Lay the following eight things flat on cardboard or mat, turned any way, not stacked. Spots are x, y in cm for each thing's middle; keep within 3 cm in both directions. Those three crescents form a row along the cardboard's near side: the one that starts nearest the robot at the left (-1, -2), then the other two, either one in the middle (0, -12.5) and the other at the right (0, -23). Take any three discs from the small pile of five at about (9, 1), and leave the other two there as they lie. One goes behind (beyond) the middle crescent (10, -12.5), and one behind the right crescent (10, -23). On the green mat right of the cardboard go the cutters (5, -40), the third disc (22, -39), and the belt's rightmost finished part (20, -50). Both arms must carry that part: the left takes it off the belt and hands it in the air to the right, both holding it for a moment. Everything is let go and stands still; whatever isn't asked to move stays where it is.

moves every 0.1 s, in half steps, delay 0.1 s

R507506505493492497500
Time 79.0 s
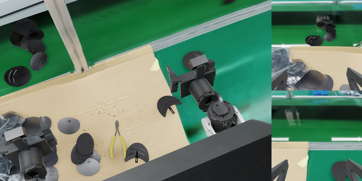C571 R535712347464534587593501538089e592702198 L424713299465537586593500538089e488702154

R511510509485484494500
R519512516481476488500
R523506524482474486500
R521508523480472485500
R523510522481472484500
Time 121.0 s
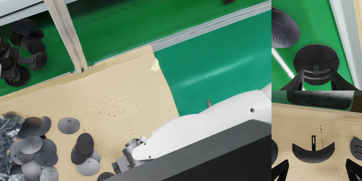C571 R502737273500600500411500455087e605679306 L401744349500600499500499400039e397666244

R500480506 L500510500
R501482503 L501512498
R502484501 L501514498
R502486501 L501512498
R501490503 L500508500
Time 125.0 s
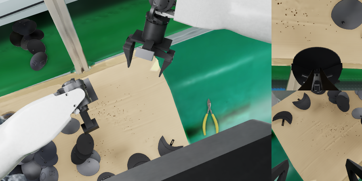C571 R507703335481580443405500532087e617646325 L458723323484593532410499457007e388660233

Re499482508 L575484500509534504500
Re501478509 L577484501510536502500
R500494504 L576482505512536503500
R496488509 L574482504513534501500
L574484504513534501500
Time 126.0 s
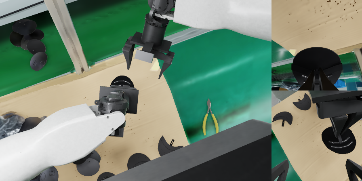C571 R507704333481579442405500531087e617643327 L492717324505585552401500511007e395664241

R497494503 L538492502506518500500
R501502498 L532490502504514500500e514514503
R501504496 L527490502504512500500e513518499
L522496498503508499500
Re500484506 L520498497501508498500
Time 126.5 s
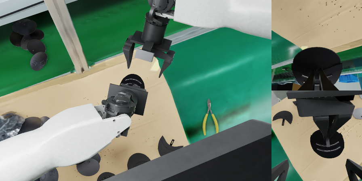C571 R507704334481580443405500531087e617641327 L498716325512583554403499523007e397666243

Re500484506 L520496499503508499500
R500496504 L516496502503508499500
R499496504 L516496502503508499500
R503504499 L514494503503506499500e507510499
R503506497 L507496503e506510496
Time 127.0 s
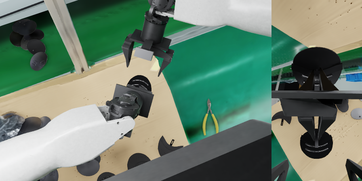C571 R506703335480580443405499531087e617639328 L503716324517582554405499530007e398666244

L504500500
hold
hold
hold
hold
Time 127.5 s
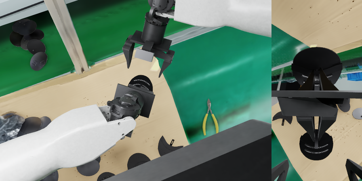C571 R507704334481580443405499531087e617640328 L504715324517582555405500531007e398668243

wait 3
R497516490
R496532479
R493542469
R495548464
R496530477
R493524480
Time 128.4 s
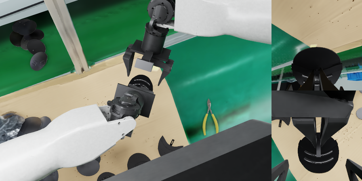C571 R507711330480580443405499532087e617642327 L504715324517582555405500531007e398668243

R492524482
R490522483
R493514486
R494514487
R496514490e496518494
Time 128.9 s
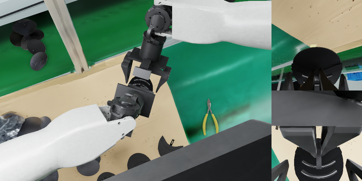C571 R505715327480580443405499532087e616644326 L504715324517582555405500531007e398668243

R494516487e496520494
R496518483
R495516485
R496512490
R497508492498500499460
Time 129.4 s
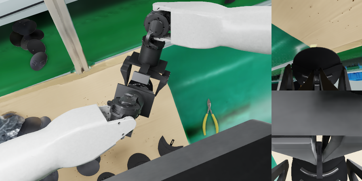C571 R505718325480580443405499532087e616647325 L504715324517582555405500531007e398668243

R499506493498500499460
R497504497500500500460
R497502497501498498460
R500502496499498497460
R498502495498500499460
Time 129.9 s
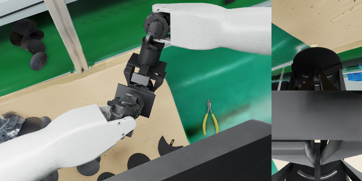C571 R504718324480579443405499532066e615647325 L504715324518582554405500531007e398668243

hold
hold
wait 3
L500500500500500500517
L500502500500500500517
L497482486500500500512
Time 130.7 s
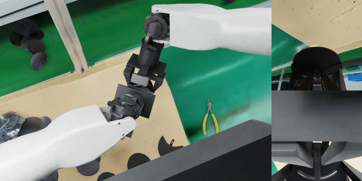C571 R504719324481579442405500532066e615647325 L504716324518582554405500531016e398667243

L492462473
L482454458496498500500
L465462453492492503500
R519502512497508501490 L454498453485486505500
R537508519495516502490 L449526456479480504500
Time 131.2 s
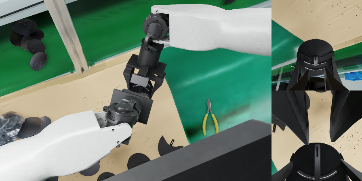C571 R504719324480579442405500532066e616647325 L501708317515584552404499528022e395666240

R557514530492526503490 L448542457474478505500
R574520536490530503490 L448546457474478505500
R576520537490530504490 L449544462475478503500
R574518536490530504490 L447544461475478503500
R572518536489530506490e561498456 L445544460475476503500
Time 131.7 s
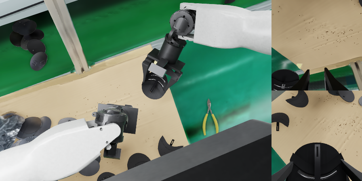C571 R516722330465573442414500551066e628646318 L489716307504593536401500511022e392666234

R572518536491530507490e557500454 L445544460476476501500
R573522532491532505490 L447544459477478499500
R575524528490530504490 L445546460474478500500
R573522532491530507490 L446546459474476500500
R573520534493530508490 L445544460475476498500
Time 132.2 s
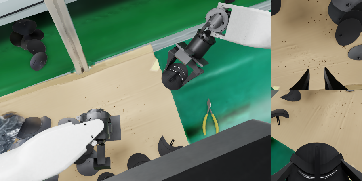C571 R531725338446565447430500572066e641644309 L477726297499599516400500492022e389665227

R572516536493530508490 L449540462477478497500
R572516536493530508490 L450538465479480498500
R572518536494530509490 L470522477488488497500
R573518534494530509490 L489510491496496499500
R573518534494528509490 L496502499
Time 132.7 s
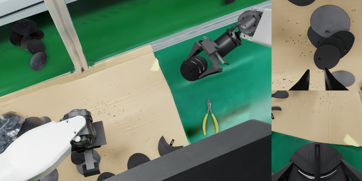C571 R547729347428557460451500587066e649641302 L467734290499600500402499478022e386664221

R573518534496528509490
R570520535496530509490e524500469
R567522531496528509490e518504471
R547520517497520507490
R537538504497512501490
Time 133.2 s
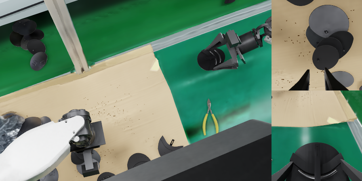C571 R561732356415548477473499596066e654640296 L466734290499600500403499478022e386664220

R523540501497506501490
R518538509499506502490
R506526507500504504490
R500522500 Le496492509
R498520499 Le496492509
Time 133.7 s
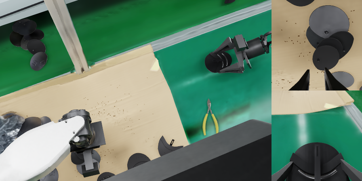C571 R567740357414547481479500598066e653643295 L467735290499600500403499478022e386664220

R497520501
R498518499
R499518497
R501516498
R500516500
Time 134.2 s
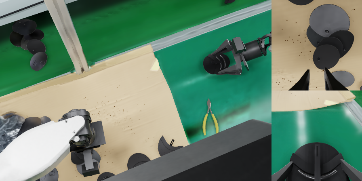C571 R567744358413547482479500598066e651646295 L467734290499600501402499478022e385663221

R499512497
R499506497500500500524
R499502497500500500524
R500502500500500500522
R502502501500500500505
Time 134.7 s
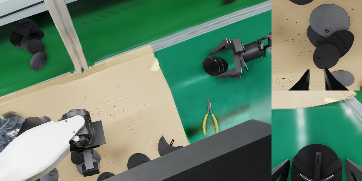C571 R567745358413547482480500598086e651647296 L467734291499600501403499478022e385663221

hold
hold
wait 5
R510482502 L499506504490500498500
R520464504 L495512507483500495500
R527448507 L487522516478500495500
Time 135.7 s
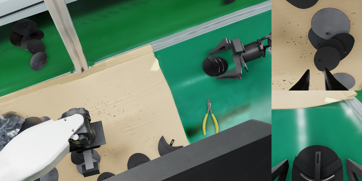C571 R567745357413546481479500598088e651646295 L467735290501600496403500477022e385663222

R540440514 L486528518476500495500
R528456516 L492518514484500498500
R522462511 L496518509
R519464506 L503520499
R516464502 L503526497
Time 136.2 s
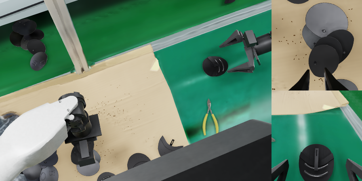C571 R573735358413547482479500598088e656639293 L465739293504599483403500477022e387663227

R515472506 L500522494e500500504
R516476509 L501512498e500496506
R512478507 L498500506
R509478506 L498496510
R509478506 L499496508
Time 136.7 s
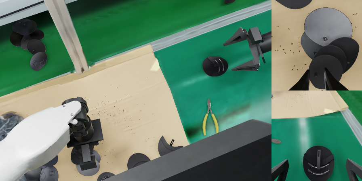C571 R575730358414546481479500598088e658636292 L465743290504598482402499478022e388664227

R509480506
R510480506
R509482506
R507486505
R503492503
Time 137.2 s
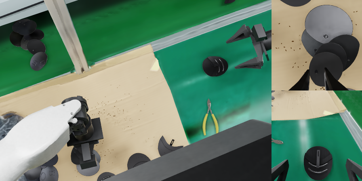C571 R577727359414547481479500598088e659634291 L465743291504598482402500478022e388664227

R501494503
R501494503
R503494503
R503496503
R503496503
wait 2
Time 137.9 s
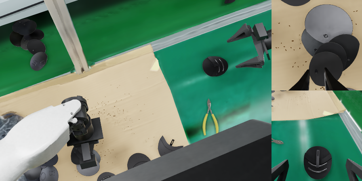C571 R577726359413547481479500598088e659633291 L465743291504598482402500478022e388664227

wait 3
L499504504
L499508508499500497500
L500510504
L502510501
L501510496500500500486
L502510494500500500486
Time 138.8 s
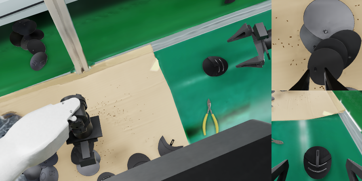C571 R577726359413547481479500598088e659633291 L465744293504598483403500477019e388664228

L502508494498500499493
L504504495
L501502496500500500492
L501502496500500500492
L502502494
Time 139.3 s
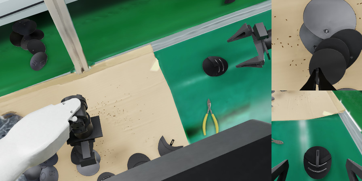C571 R577726359413547481479500598088e659633291 L465745293504598483403500477003e388664228

L501502496
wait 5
L503478499
L504456500
L526448506504502500497
L539452522510502502497
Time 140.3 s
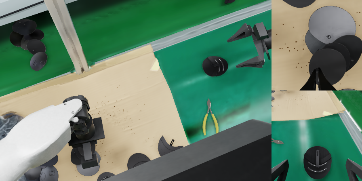C571 R577726359413547481479500598088e659633291 L467742291505598482402501478003e389664228

L556472522512502503497
L571486522512502503497
L578494521512502503497
L577496518512504503497
L575496517510504502497e539518548
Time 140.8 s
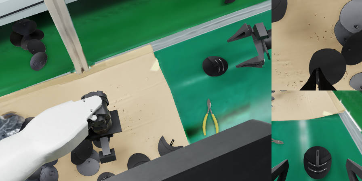C571 R577726359413547481479500598088e659633291 L480736297502600492403500477003e394667235

L572498514510504502497e540516546
L544496514508502501497
L533508513506502502497
L525520512506500502497
L523526513506500502497
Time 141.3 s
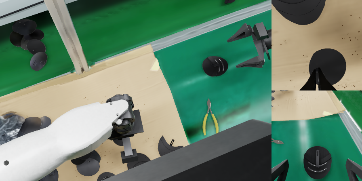C571 R577726359413547481479500598088e659633291 L493737299501600498402500480003e401671243

L523518503
L513518499
L505516504
L499518504
L499518502
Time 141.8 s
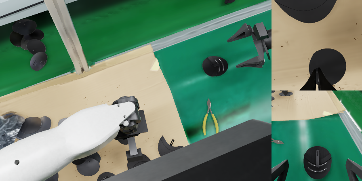C571 R577726359413547481479500598088e659633291 L496742300500600500402500480003e404674243

L502516501
L502516501e510516491
L502514501e511516489
L503512497500500500517
L499504502502500501517
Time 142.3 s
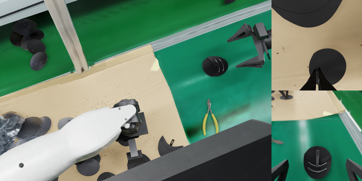C571 R577726359413547481479500598088e659633291 L496746299500600499402500480004e406676242

L498498506502500501514
L500496506
L500496504
L500496504
L499498504
L499498504
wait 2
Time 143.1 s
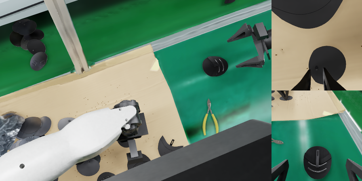C571 R577726359413547481479500598088e659633291 L496746300500600500402500480018e406676242

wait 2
L500478500
L500454500
L484438496
L471438492
L440464482
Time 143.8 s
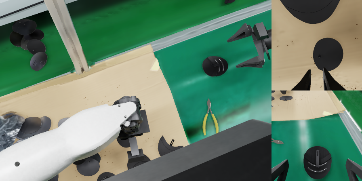C571 R577726359413547481479500598088e659633291 L496738300501600500402501481018e404674242

L428484475499498504500
L421496472e444462456
L425500472499496502500e448464453
L450498484
L457502485
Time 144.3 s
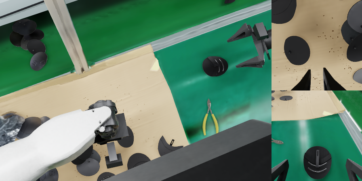C571 R577726359413547481479500598088e659633291 L480734295499600501402499478018e393666234

L464502483
L462500482
L464502488
L471502491
L478502489500498500500
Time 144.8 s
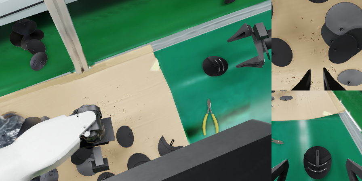C571 R577726359413547481479500598088e659633291 L472734293499600500403499477018e387663228

L481502488
L482502491
L480502492
L482502491
L482502491
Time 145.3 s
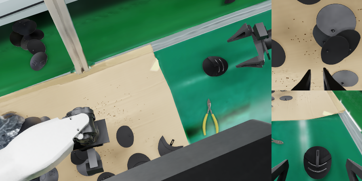C571 R577726359413547481479500598088e659633291 L469734291499600500403500477018e385661225

L488502493
L493502495
L500502496
hold
L500502496
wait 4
L497506497496512500500
L491512494492524499500
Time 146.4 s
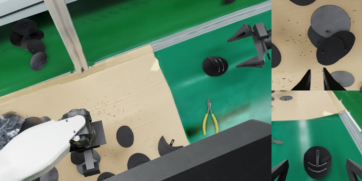C571 R577726359413547481479500598088e659633291 L467734290499600500402499479018e384660223

L490520492490532498500
L484522496491530501500
L490516498495520502500e504506501
L495514502497508501500e505510498
L499518497498504499500
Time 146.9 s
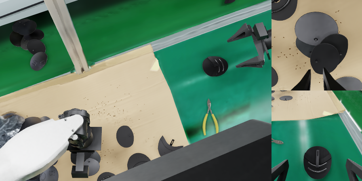C571 R577726359413547481479500598088e659633291 L465738288499600493400499500018e384660224

L499520497
L500516500498504499500
L501516498
L503516499499504502500
L503516499
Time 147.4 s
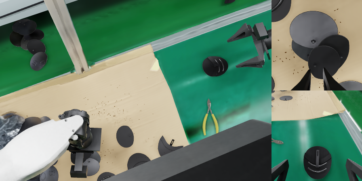C571 R577726359413547481479500598088e659633291 L464742288499600493400499503018e385661223

L503510499
L502504501
hold
hold
L502504501499500497500
L504506500
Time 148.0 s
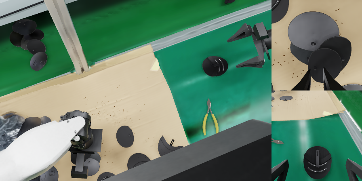C571 R577726359413547481479500598088e659633291 L464743288499600492400499504018e385662223

L503510499
L501510498
L501510498501500498490
L501510498501500498490
L499506497500500500494
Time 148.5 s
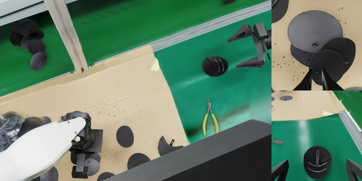C571 R577726359413547481479500598088e659633291 L465745288500600493400500504011e386663223

hold
L498500499500500500491
L500500500500500500491
hold
hold
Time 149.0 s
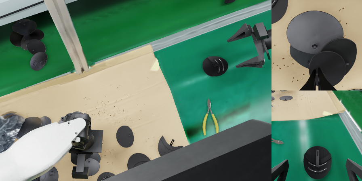C571 R577726359413547481479500598088e659633291 L465746288500600493400500504003e386663223

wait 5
L502478501
L502456501
L524446510
L539450520503502499497
L555468529504504500497
L571482533505504498497
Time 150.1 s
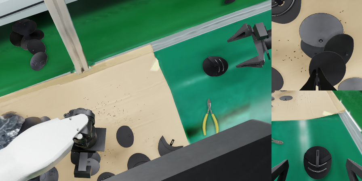C571 R577726359413547481479500598088e659633291 L468738288498600492400499505003e386662227

L579492530503504497497
L577496529
L572496531503504499497
L574496530503506499497
L573496527
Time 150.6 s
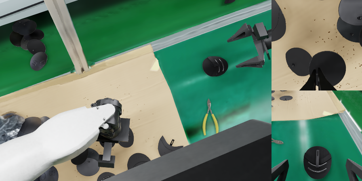C571 R577726359413547481479500598088e659633291 L485737295499600495400500508003e396667239

L573494527503504499497
L575494528
L572496529504504500497
L572496529
L573496527503504499497
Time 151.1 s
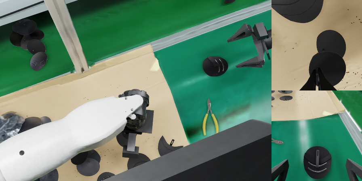C571 R577726359413547481479500598088e659633291 L502736302499600497401500511003e408672250

L573496527503504499497
L571496527503504499497
L547498517
L534510512
L528522511502502501497e524506514
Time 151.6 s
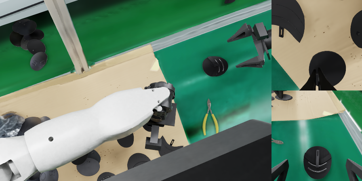C571 R577726359413547481479500598088e659633291 L517736307500600499401500514003e420675259

L525528512
L522518505
L516512504
L507514503
L503516503
